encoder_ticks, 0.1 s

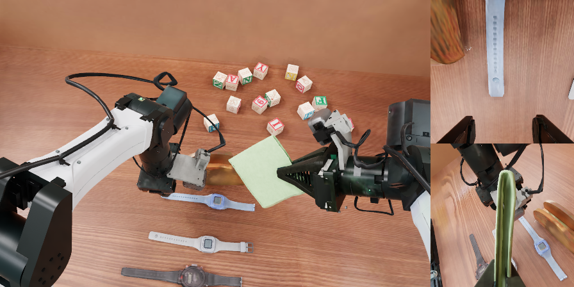R joints -2 83 76 -62 -59 -38, 302 -115 285, 21 85 -48, 80 -44 -42, 5. L joints -22 116 87 -63 3 70, 345 104 83, -3 -5 -100, -100 2 3, 37. Camera 40 -17 805, 50 3 -87, 10 -99 2
2020,2989,2909,1343,1375,1615,5,1802,3363,3041,1334,2083,2841,37

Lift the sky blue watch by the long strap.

1995,2982,2884,1346,1335,1639,0,1783,3403,3075,1331,2051,2810,36
